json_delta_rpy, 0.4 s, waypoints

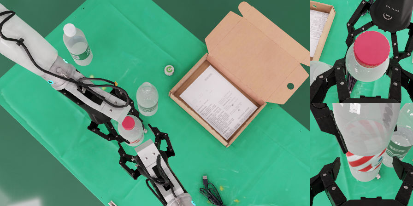R 408 137 142, 27 80 -54, 95 -31 1, 90. L 408 138 205, 11 -63 -77, -99 -17 0, 60. Camera 311 -18 1181, 19 16 -97, 64 -77 0

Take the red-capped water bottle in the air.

{"right": {"position": {"x": 2.8, "y": 16.7, "z": -3.8}, "rotation": {"roll": 0.5, "pitch": 0.3, "yaw": -0.4}, "grip": 0.45}, "left": {"position": {"x": 0.2, "y": 0.0, "z": 0.1}, "grip": 0.18}}
